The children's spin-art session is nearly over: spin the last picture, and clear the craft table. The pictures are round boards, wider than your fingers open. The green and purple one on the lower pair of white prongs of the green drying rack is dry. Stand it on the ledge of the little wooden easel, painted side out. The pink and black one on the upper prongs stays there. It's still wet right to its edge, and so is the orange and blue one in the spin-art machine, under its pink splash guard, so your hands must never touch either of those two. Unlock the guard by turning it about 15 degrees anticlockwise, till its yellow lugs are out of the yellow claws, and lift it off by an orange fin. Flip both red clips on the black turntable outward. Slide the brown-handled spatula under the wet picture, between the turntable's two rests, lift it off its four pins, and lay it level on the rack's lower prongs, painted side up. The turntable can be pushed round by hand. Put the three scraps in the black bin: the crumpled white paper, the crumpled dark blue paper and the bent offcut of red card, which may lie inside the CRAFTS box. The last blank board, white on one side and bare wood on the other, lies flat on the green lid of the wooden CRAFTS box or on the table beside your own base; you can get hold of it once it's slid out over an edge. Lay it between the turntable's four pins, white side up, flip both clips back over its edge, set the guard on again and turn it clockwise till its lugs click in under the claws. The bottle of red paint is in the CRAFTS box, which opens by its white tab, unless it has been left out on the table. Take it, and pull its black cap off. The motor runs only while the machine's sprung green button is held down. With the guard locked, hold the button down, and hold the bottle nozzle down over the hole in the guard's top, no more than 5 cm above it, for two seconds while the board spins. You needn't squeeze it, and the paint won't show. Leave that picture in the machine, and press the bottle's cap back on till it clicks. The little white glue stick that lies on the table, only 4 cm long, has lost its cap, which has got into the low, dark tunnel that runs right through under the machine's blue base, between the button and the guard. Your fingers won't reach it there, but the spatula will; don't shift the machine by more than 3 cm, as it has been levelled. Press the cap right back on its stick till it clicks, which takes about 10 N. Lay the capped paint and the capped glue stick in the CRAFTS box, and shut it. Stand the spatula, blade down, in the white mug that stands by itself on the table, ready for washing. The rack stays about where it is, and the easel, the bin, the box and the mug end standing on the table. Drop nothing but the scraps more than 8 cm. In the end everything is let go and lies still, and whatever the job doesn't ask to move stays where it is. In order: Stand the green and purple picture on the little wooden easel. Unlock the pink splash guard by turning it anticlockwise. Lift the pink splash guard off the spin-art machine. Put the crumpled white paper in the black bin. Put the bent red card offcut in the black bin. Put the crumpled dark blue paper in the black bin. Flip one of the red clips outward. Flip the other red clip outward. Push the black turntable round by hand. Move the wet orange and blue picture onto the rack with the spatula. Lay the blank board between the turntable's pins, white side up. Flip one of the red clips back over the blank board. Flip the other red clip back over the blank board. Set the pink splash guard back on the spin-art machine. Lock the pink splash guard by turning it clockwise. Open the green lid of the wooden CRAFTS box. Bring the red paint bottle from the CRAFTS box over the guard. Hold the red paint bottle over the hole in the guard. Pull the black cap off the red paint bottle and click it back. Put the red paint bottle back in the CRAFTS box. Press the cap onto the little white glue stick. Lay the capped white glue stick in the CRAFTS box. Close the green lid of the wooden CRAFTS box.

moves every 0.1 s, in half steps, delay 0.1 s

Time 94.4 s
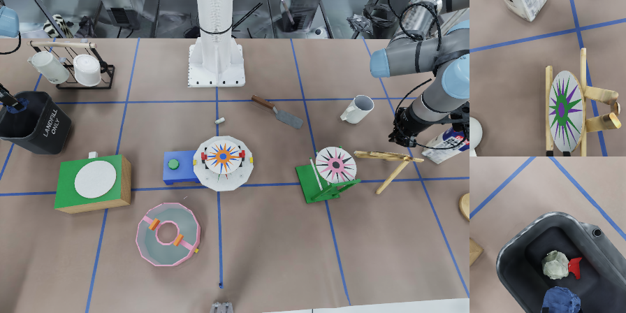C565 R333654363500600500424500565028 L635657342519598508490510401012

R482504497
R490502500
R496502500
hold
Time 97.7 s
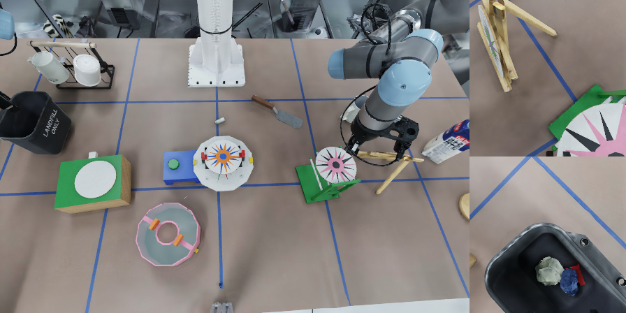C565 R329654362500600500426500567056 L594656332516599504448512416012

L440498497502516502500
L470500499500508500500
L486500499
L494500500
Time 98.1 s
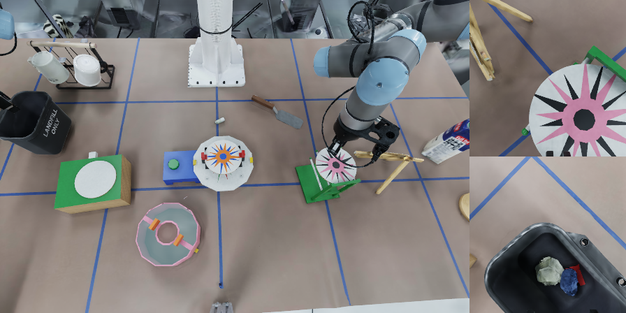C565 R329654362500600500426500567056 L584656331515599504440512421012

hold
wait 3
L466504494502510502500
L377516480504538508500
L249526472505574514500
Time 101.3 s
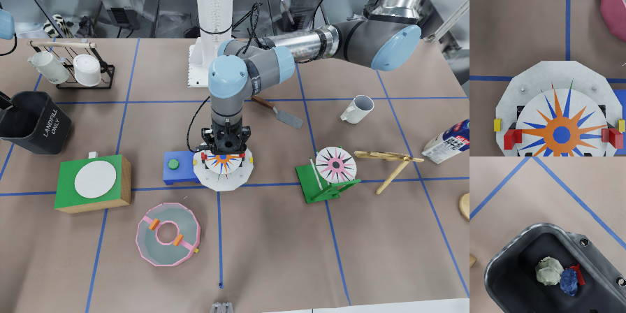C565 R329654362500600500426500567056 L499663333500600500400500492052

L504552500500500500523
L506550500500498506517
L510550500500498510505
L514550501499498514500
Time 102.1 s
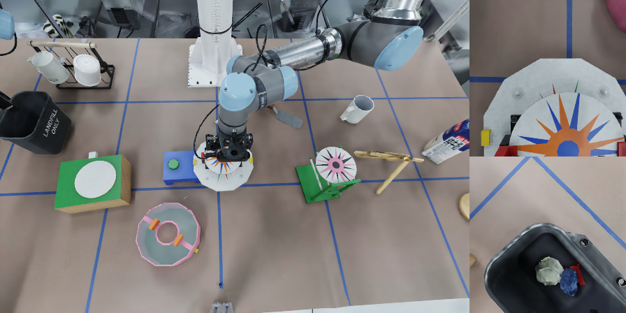C565 R329654362500600500426500567056 L500674333493600499401493492076

L546502502499500514500
L546506502499500512500
L542512502500500508500
L532510500
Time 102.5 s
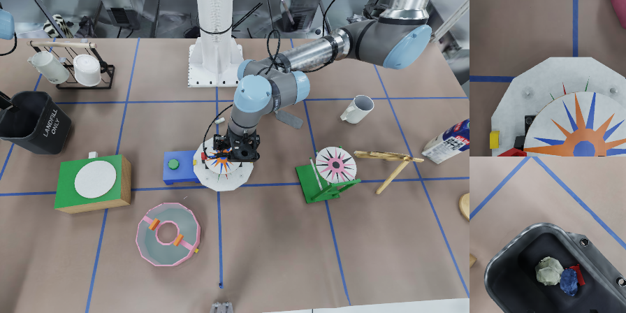C565 R329654362500600500426500567056 L505675333488599499401488492076

L522508499
L510494498500498496500
L500480498500498490500
L498478498500498490500
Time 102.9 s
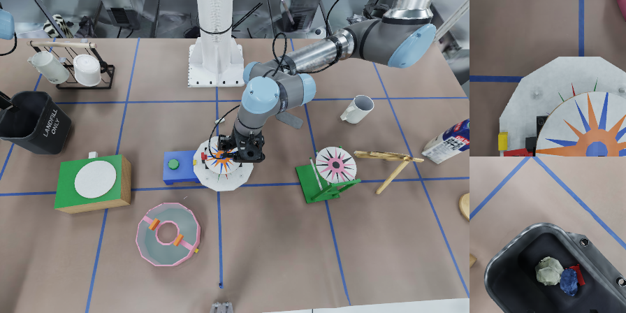C565 R329654362500600500426500567056 L507676334487599499401487492076

L484480495500500490500
L472488495500500492500
L464494496500500490500
L458500496500500490500
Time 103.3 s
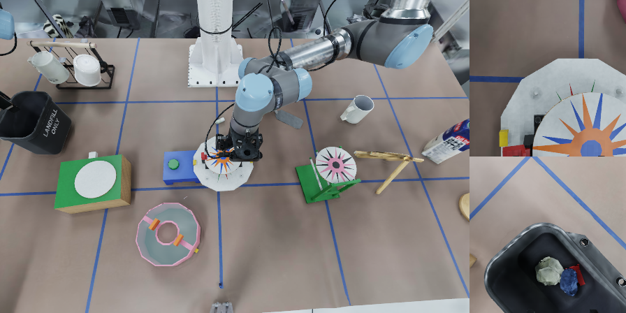C565 R329654362500600500426500567056 L506674333491600499401491492076

L454502496500500490500
L454502496500500490500
L452504496500500490500
L456502498500500490500
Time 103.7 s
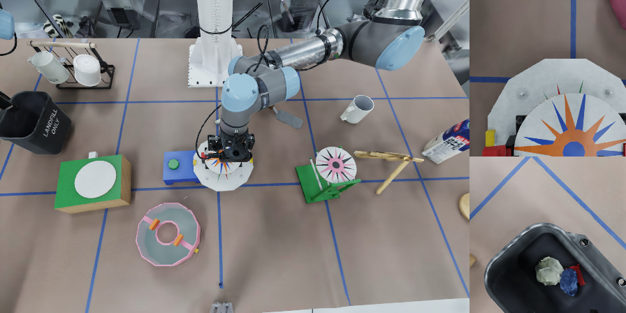C565 R329654362500600500426500567056 L501674333495600500400495492076

L458504498501500484500
L458506498503500480500
L460506496503500476500
L458504496503500476500
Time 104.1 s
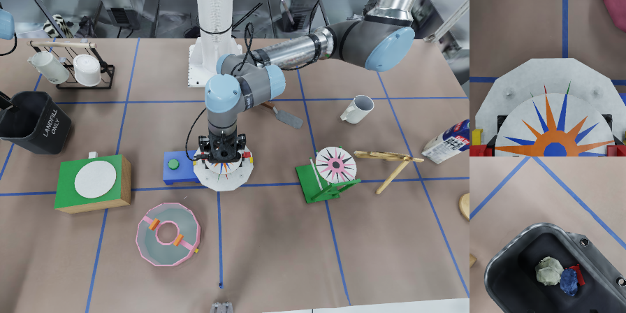C565 R329654362500600500426500567056 L495674332501600500400501492076

L458502496503500478500
L456500496501500482500
L456500498501500484500
L458506498501500488500
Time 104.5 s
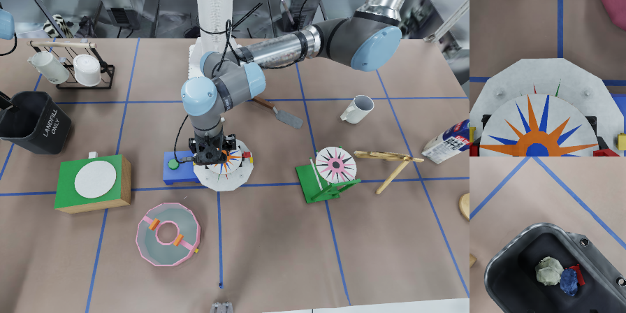C565 R329654362500600500426500567056 L490675332510600501401510492076

L462512498500500492500
L474512499
L482510499
L492494498500498502500
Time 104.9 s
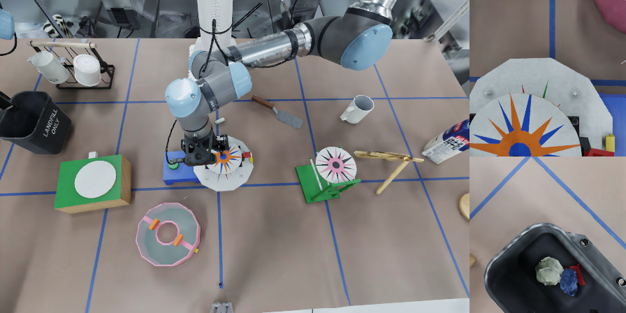C565 R329654362500600500426500567056 L486676332514599501401514492076

L498480498500494504500
L504472494502482494500
L509468488505470486500
L515470485507458476500
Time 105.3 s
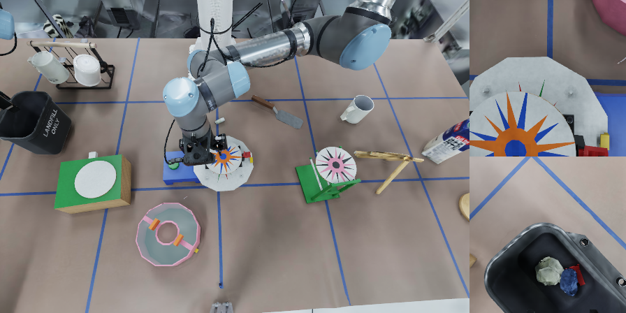C565 R329654362500600500426500567056 L485674331514599502402514488076

L515472483508452468500
L515480483508450466500
L515488483508450466500
L513504487505462474500
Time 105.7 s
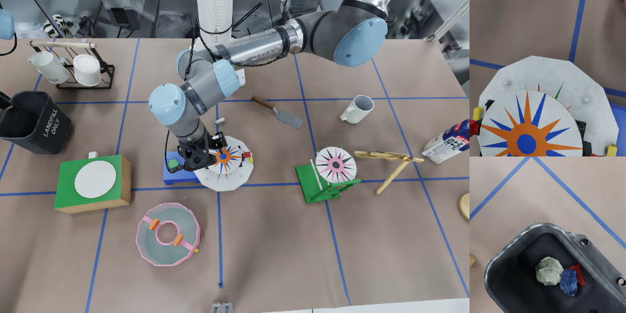C565 R329654362500600500426500567056 L486672330524597508407525473076

L510518490505474482500
L506526492502484490500
L504532496502498496500
L500536500500508498500
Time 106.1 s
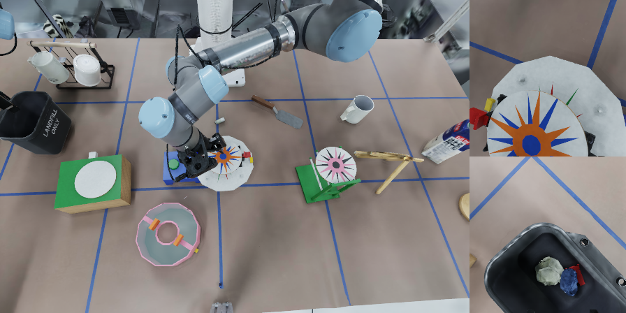C565 R329654362500600500426500567056 L488673329531594514414534462076

L498528506500522500500
L495522512500534500500
L497514514500542500500
L499508516500548500500
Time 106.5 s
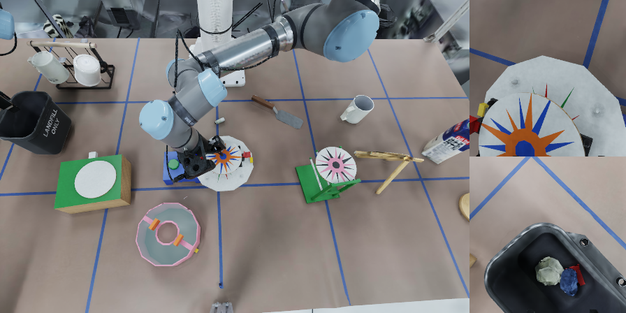C565 R329654362500600500426500567056 L487676329532594512411534468076

L499504518500550500500
L501504518500552498500
L501502518500552498500
L501502518500552498500
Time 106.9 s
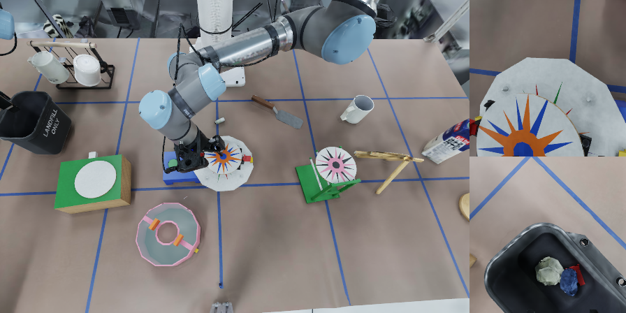C565 R329654362500600500426500567056 L487677331534594504407534490076

L503502518500552500500
L503502518500552500500
L505502518500552500500
L505502518500552500500
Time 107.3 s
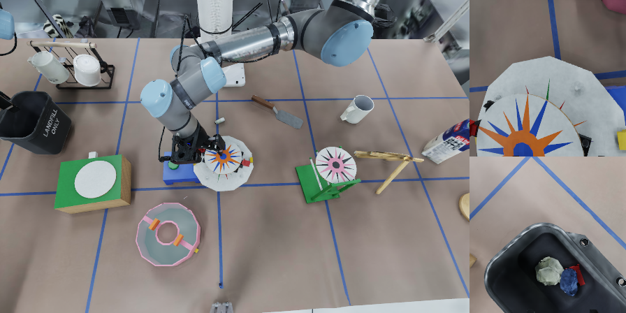C565 R329654362500600500426500567056 L487677333534594497406534508076

L507502518500552500500
L507502518500552500500
L507502518500552500500
L509502516500552500500
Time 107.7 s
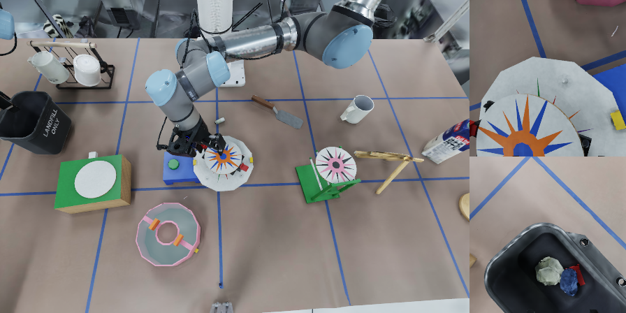C565 R329654362500600500426500567056 L487677335532594490410534528076

L507502512500538498500
L506500508500526498500
L504488506500512498500
L502478502
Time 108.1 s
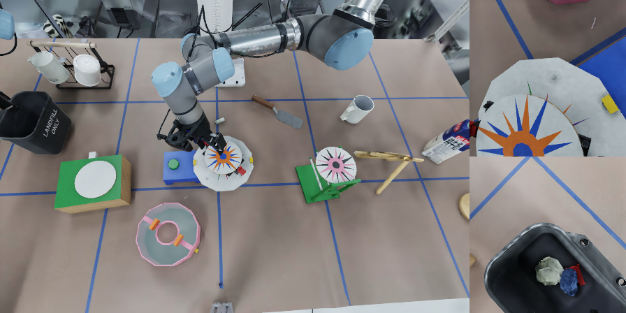C565 R329654362500600500426500567056 L488677337530594485416534543076

L500466502500498500500
L500458500500494500500
L496452498500492500500
L496456496500492500500
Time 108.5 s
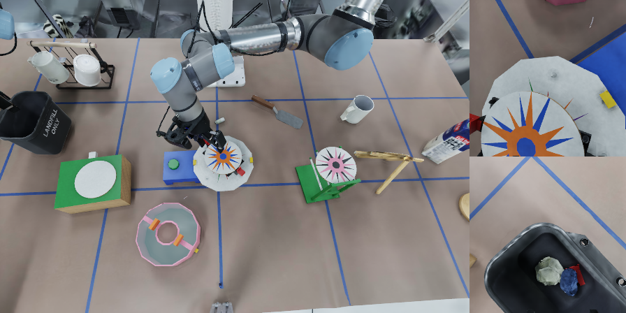C565 R329654362500600500426500567056 L488674337531594485417534543076

L498454496500494500500
L498454498
L500450498
L500448498
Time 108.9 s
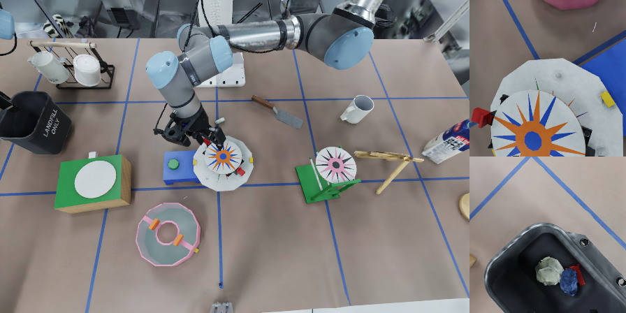C565 R329654362500600500426500567056 L487669337531594485416534541076

L500448498
L500454496
L500466496
L500478496
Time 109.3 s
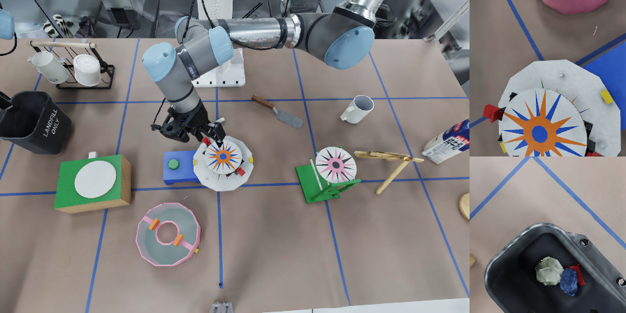C565 R329654362500600500426500567056 L487664337531594486415534541076

L500486498
L500492498
L500494498
hold
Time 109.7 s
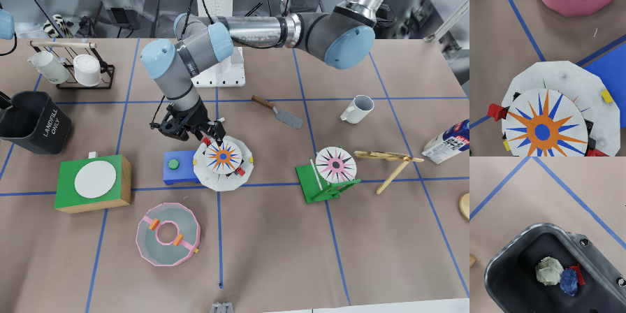C565 R329654362500600500426500567056 L487662337531594486415534541076

hold
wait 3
L504504504498496502500
L515512519496486506500
L530520538494472510500
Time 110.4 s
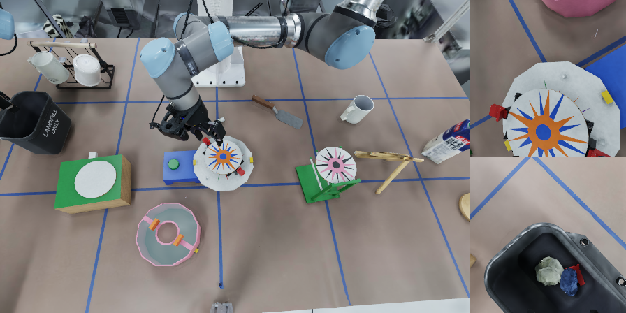C565 R329654362500600500426500567056 L487661337531594485415534540076

L551530559489458515500
L564536579487446519500
L576534590487440521500
L580530594487438523500
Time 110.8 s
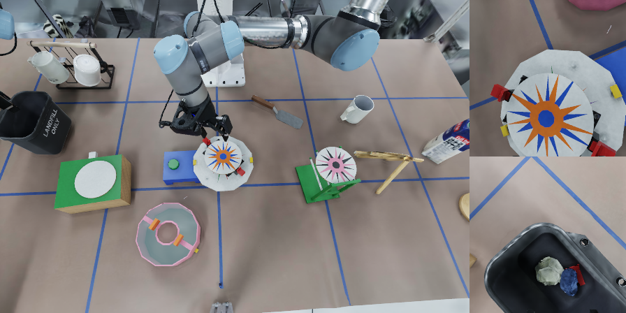C565 R329654362500600500426500567056 L492663342528595486408530525076

L574524588489442521500
L561516571491454516500
L542510550496470510500
L525508531498482506500
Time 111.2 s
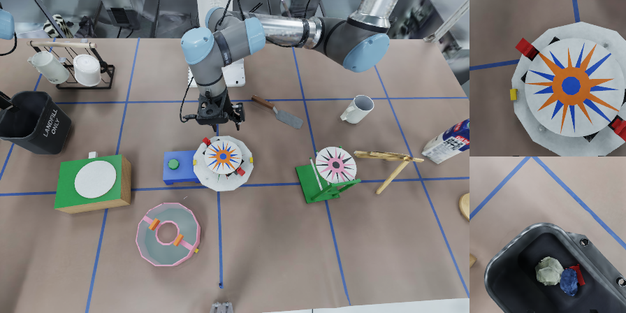C565 R329654362500600500426500567056 L500666352522597487403523501076

L515506519500490502500
L508506510
L506504508
L504504506
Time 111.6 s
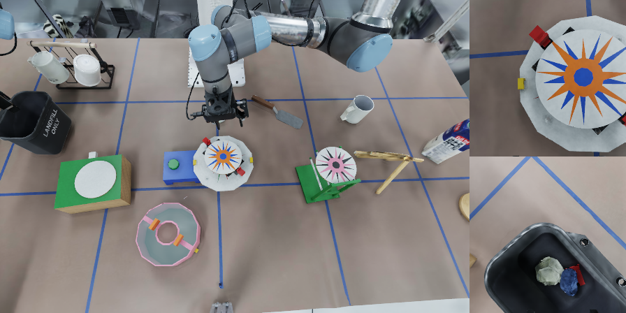C565 R329654362500600500426500567056 L503666355521597487402521496076

L502504504
L502502502
L500502502
hold
